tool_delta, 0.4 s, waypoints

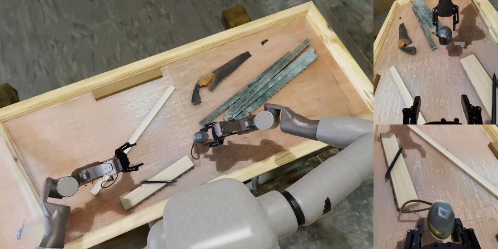R 73 1010 304, -79 61 -6, -20 -17 97, 52. L -185 957 219, 74 49 46, 34 31 -89, 69. Camera 1124, 0 94 33, 100 0 0

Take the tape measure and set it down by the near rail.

R379472383497501520460 L500500500500500500501
